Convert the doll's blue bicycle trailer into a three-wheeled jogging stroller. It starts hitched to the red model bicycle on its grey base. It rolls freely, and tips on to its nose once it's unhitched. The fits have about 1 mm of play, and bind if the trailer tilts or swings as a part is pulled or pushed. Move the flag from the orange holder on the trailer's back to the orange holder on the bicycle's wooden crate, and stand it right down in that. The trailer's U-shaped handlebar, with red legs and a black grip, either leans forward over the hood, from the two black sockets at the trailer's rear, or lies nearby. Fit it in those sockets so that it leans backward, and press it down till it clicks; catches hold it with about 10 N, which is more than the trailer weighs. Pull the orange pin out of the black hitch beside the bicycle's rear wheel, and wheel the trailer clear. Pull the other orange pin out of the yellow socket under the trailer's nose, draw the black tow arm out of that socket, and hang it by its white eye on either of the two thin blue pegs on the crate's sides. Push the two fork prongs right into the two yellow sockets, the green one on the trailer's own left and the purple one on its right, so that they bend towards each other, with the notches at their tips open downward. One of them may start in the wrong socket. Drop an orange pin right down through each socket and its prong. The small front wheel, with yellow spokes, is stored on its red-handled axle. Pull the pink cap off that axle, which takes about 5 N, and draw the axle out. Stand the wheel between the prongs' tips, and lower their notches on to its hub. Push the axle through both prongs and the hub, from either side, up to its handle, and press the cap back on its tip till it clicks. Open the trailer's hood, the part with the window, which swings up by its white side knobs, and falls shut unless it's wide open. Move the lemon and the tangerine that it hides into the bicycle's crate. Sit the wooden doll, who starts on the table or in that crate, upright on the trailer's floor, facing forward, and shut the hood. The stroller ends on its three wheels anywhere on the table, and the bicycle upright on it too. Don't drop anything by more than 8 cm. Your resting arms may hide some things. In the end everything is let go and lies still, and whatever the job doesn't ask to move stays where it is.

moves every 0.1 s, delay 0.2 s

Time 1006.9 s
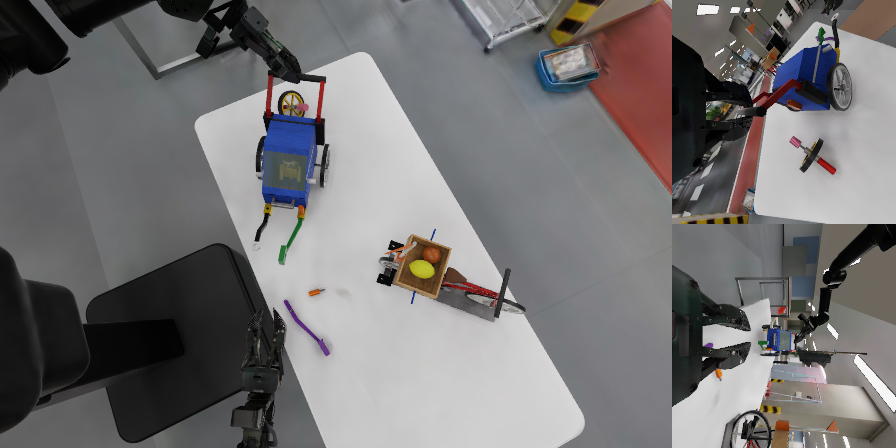C576 R458697250505501600600497495022e435637144 L477672381569559458513547587016e368615361

R486506526502503501500
R496503532
R500499537502501500500
R501497526
R500499526501501500500
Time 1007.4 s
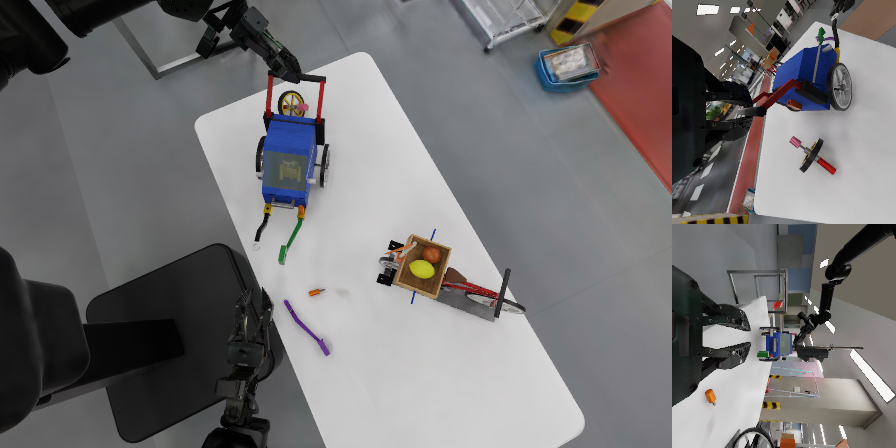C576 R451701263511497599599500489022e429645151 L477672381569559458513547587016e368615361

R501501531
R500498536502501500500
R502498525e494510516
R501500521e494508513
R501501518501502500500
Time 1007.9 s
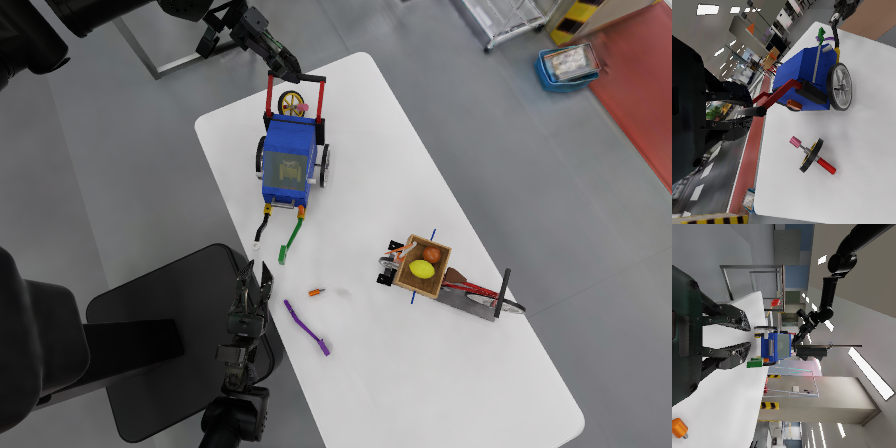C576 R450701278512495599599500488022e429650160 L477672381569559458513547587016e368615361

R499500518
R500501514
R502500512
R502499510
R502499509
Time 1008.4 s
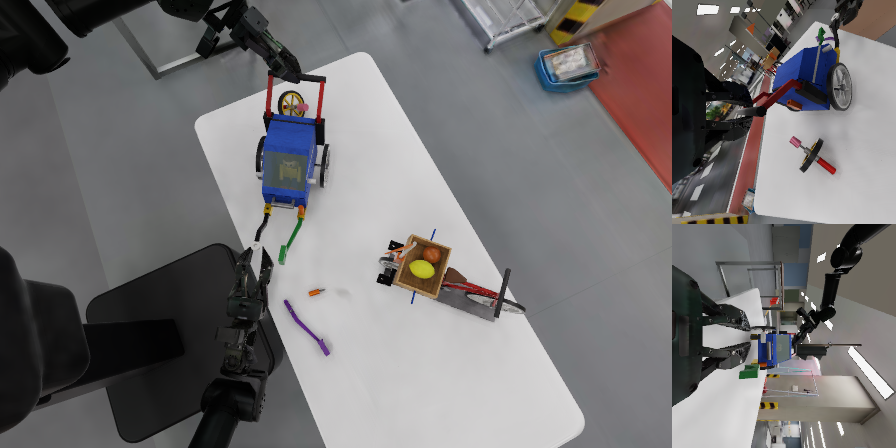C576 R450702286514495599599501486022e427653165 L477672381569559458513547587016e368615361

R501500508
R501499508
R502499508501501500500
R502499506
R501499503
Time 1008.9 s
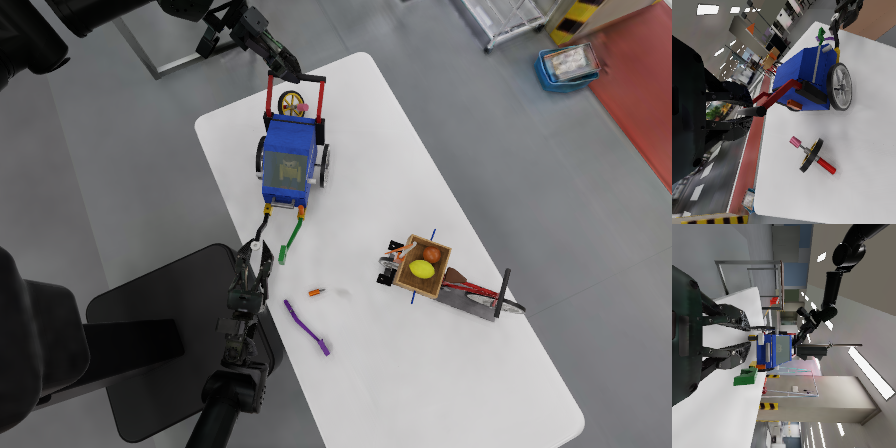C576 R450702290514495599599501486022e427654168 L477672381569559458513547587016e368615361

R502499500
R502499500
hold
hold
R501499501
R501499501
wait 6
R502498505
R503498509
R503497511
